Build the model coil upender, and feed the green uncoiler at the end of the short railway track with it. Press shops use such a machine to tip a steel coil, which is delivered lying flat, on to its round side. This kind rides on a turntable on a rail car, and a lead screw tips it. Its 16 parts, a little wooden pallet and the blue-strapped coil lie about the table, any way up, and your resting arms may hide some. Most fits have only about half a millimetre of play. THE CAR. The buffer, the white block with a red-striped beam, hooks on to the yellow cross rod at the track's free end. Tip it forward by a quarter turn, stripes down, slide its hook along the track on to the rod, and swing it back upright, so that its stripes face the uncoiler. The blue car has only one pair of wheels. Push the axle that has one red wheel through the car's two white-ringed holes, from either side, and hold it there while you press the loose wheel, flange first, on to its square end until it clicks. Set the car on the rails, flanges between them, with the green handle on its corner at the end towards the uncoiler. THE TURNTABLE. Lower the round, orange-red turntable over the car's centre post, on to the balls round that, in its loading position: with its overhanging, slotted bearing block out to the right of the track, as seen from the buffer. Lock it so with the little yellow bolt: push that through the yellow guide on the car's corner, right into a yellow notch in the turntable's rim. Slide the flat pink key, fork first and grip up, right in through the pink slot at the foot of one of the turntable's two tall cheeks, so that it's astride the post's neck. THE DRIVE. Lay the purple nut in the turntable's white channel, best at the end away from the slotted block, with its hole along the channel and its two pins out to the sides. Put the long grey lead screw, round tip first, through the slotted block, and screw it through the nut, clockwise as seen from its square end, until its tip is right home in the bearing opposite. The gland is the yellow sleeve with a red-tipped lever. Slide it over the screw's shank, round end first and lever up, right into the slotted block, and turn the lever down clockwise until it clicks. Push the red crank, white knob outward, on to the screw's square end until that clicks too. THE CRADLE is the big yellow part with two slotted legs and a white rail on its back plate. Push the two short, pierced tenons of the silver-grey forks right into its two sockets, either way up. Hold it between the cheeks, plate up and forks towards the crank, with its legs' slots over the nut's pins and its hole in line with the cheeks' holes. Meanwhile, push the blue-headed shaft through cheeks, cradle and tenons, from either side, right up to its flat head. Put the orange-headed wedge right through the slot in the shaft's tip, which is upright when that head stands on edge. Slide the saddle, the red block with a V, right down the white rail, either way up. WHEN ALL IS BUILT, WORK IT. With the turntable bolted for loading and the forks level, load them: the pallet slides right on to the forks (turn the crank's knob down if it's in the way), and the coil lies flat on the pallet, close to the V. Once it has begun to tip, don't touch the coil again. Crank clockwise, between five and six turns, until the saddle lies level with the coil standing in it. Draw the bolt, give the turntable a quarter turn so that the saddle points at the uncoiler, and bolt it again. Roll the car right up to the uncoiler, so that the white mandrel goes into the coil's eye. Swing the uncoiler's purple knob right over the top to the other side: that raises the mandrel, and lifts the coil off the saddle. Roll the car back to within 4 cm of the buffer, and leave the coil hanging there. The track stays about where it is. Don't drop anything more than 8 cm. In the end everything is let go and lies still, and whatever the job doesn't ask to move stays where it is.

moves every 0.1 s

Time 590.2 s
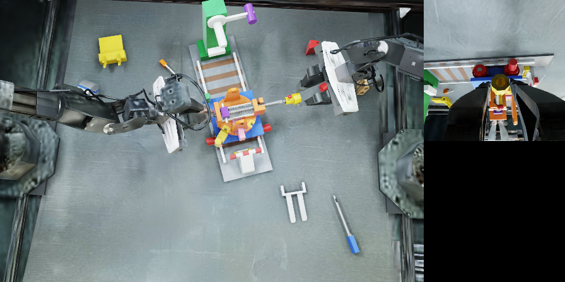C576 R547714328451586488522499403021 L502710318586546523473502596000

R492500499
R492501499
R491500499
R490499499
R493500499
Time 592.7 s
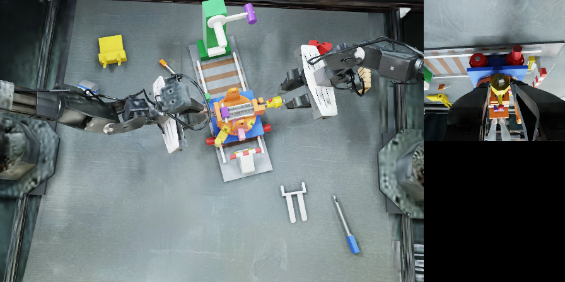C576 R537714326451587488523499403021 L502710318586546523473502596000

R494499498
R494499497
R493499498
R493499498
R493500498
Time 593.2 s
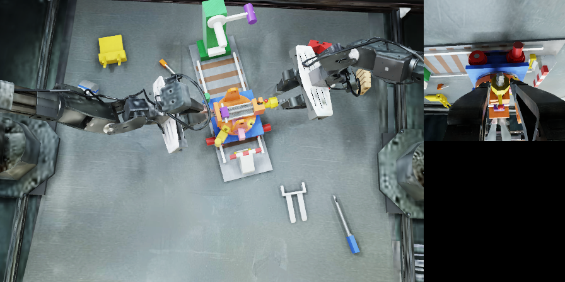C576 R535714326452587488523499403021 L502710318586546523473502596000

R492500497
R500500500
R500500500500500500490
R500500500
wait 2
R501499498
R501497498
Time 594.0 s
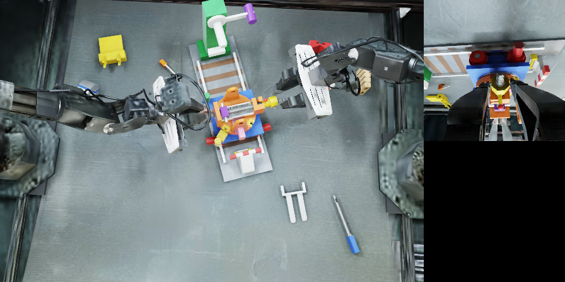C576 R534714326453587488522499403021 L502710318586546523473502596000

R501498498
R501497498
R499498498
R498497497500501500490
R497497497501500500490
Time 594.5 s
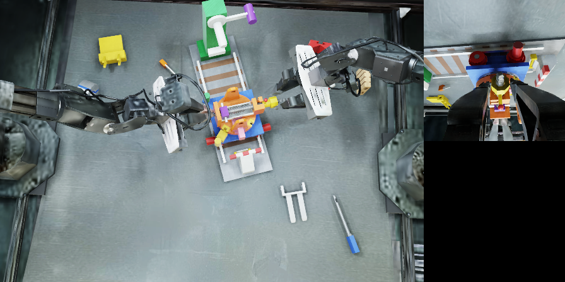C576 R535714326453588488521498402021 L502710318586546523473502596000

R496498497501498500490
R494499497
R492499497500498502490
R500500500500500500490
R500500500
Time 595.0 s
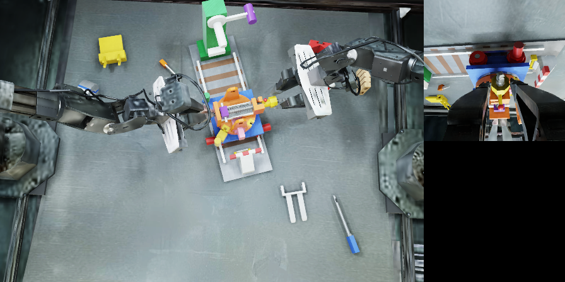C576 R534714326454588488522499403021 L502710318586546523473502596000

R501501500
R501500499
R502499499
R502499500
R502500499
R502499500
R501497500
R500495500500501501490
R499494500500501502490
R497493500
R498494500
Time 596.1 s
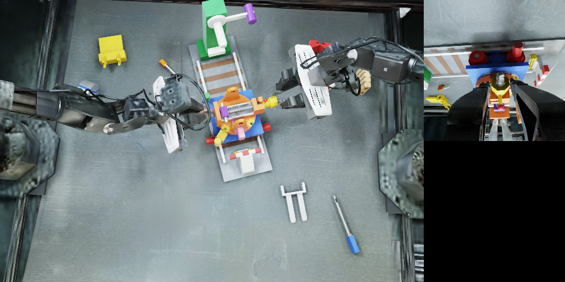C576 R534714326453588488522499402021 L502710318586546523473502596000

R498494501
R498494501
R498494501
R499494500
R499494500
R499495501
R498495501
R498495501
R499496501
R498495501
R499495501
R498495501
R498495501
R498495501
R498495501
R498495501
R498495501
R498495501
R498495501
R499496501
R498495501
R498495501
R499496501
R498495501
R499496501
R499496501
R499497500
R499498500
R498499499
R498500499
R498499497
R498499496
R498499496
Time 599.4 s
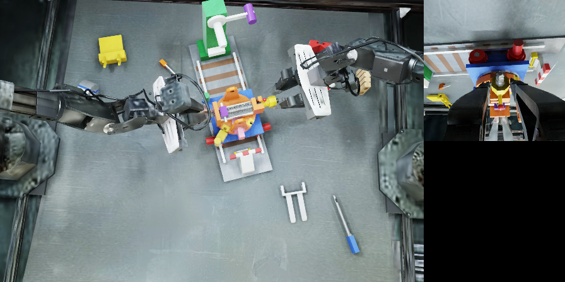C576 R534713326453587489521499402021 L502710318586546523473502596000

R496497497
R497498497
R496498497
R496499497
R495499497
R495499497
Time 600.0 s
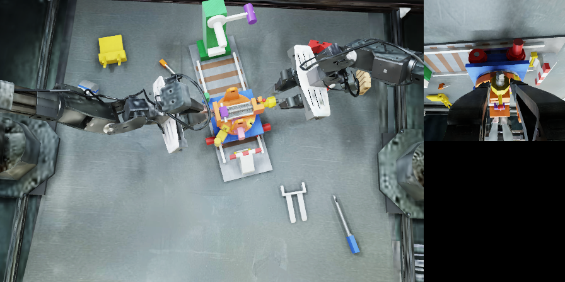C576 R534713326453588489521499402021 L502710318586546523473502596000

R495499497
R495498497
R495499497
R496499497
R496499498
R496499498
R496499498
R496498498
R496498498
R497499498
R497499498
R498500499
R498501498
R497501498
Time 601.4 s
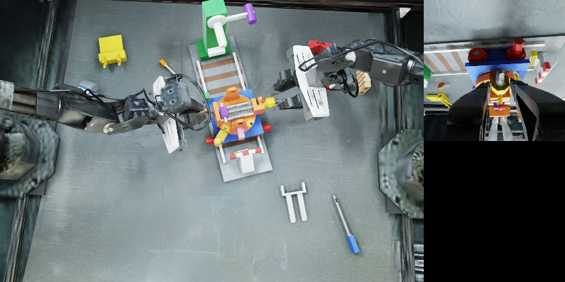C576 R533713326453587489521499402021 L502710318586546523474502596000

R496501498
R495501497
R495501498
R495501498
R494500498
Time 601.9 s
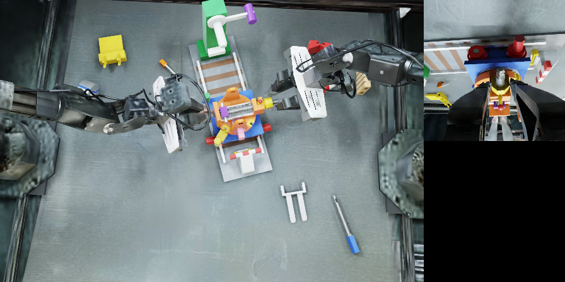C576 R531713325452587489521499402021 L502710318586546523474502596000

R494500497
R494500498
R495500498
R495500497
R496500498
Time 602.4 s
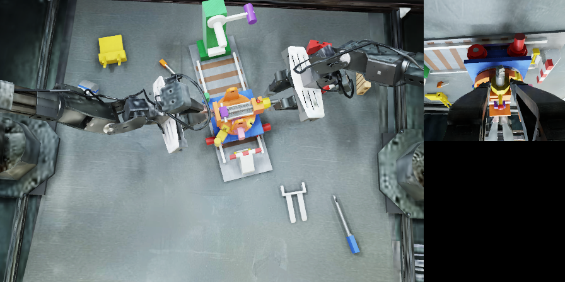C576 R531713325453587489521499402021 L502710318586546523474502596000

R495499497
R496499497
R496499497
R496500497
R496500497
R496500496
R496500497
R496499497
R498499498
R500499498500499500490
R499499499493499498490
R499499498487499496490
R498498499483500496490
R499499498482500496490
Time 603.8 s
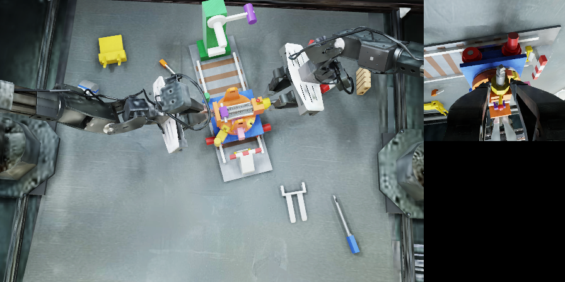C576 R531713325457587476521484404021 L502710318586546523474502596000

R499499499481500496490
R499499498481500496490
R499499498481500495490
R499499499481500496490
R499499498480501496490
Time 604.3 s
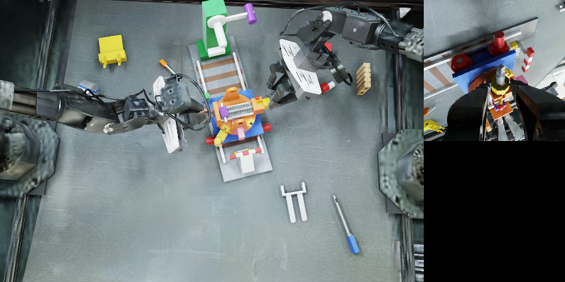C576 R531713325463580453520457412021 L502710318586546523474502596000

R499499498480501495490
R499498498480501495490
R499498498480501495490
R499498497486501497490
R499499498493501499490
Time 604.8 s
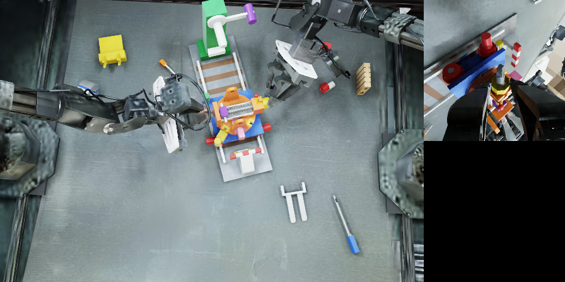C576 R531713325467569435517437424021 L502710318586546523474502596000

R499499498497501500490
R499499498
R499499498
R499499498
R499498498
R499499498
R499499498
R500498498492502498490
R500498498486501497490
R500498498483501496490
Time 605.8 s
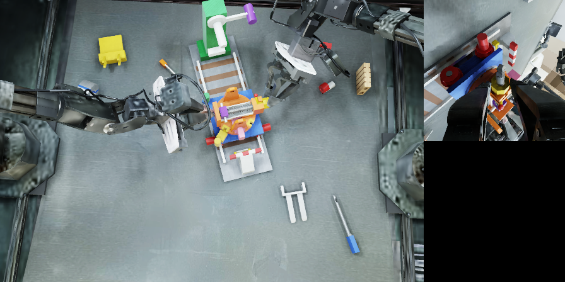C576 R531713325468563429515430430021 L502710318586546523473502596000

R500498498482501496490
R500498499482502495490
R500498498481502495490
R500497498481501495490
R500497498481501495490
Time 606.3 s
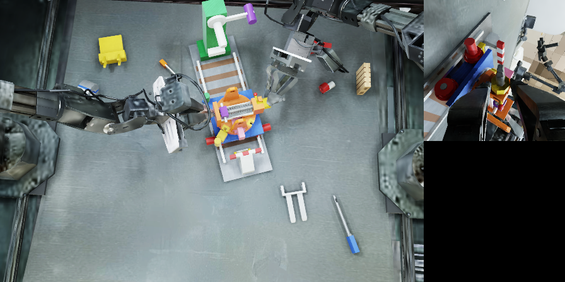C576 R531713324471545416510414451021 L502710318586546523473502596000

R500497498481501495490
R500497498481501495490
R499497498482501495490
R500497499482501495490
R500497499481501495490
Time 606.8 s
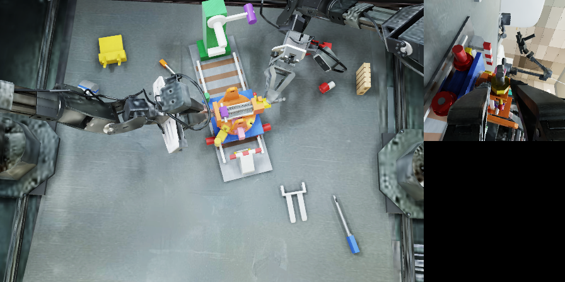C576 R531713324473524407503403474021 L502710318586546523473502596000

R500497499481501495490
R499497498481501495490
R499497499482502495490
R499497498482501495490
R499497499482501495490
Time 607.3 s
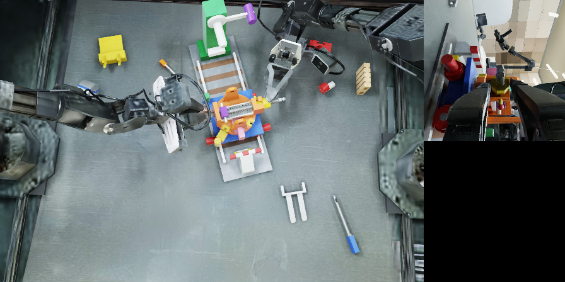C576 R531713324473501404497400500021 L502710318586546523473502596000

R500497498487501496490
R500497498493501498490
R500498498496500498490
R500498498497500498490
R500498499
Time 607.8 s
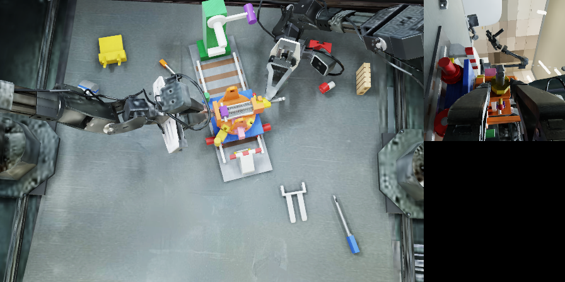C576 R531713324473495404497400506021 L502710318586546523473502596000

R500498498498501498490
R500498498498500498490
R500498497497500498490
R501498498498500499490
R501499499499500500490
R502499500500500500524
R502499499500500500524
R501499499499500500519
R502498499
R502498499
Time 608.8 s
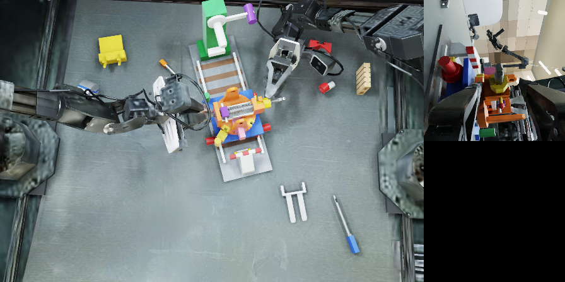C576 R531713324473495404497400506044 L502710318586546523473502596000

R503498499
R505498506
R506498513
R507495517502500500500
R509494520505501500500
R508485519510501501500
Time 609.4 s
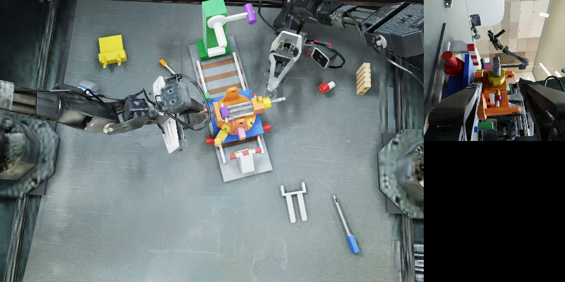C576 R532712329474498404498400502044 L502710318586546523473502596000

R508476518514501503500
R506465514518501504500
R505461510519500504500
R504471507513501503500
R504483504507501502500
